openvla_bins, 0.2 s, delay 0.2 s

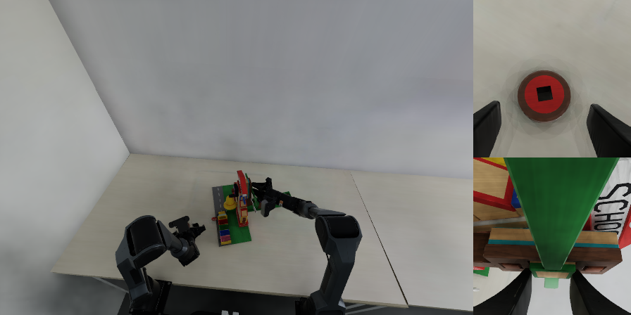R 80 141 875, -81 -29 51, -2 -85 -52, 30. L -236 331 865, -34 2 94, 90 -30 33, 70. Camera 906, 3 -69 -72

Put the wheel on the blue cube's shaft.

128 128 128 128 128 128 50 124 128 135 128 127 128 181
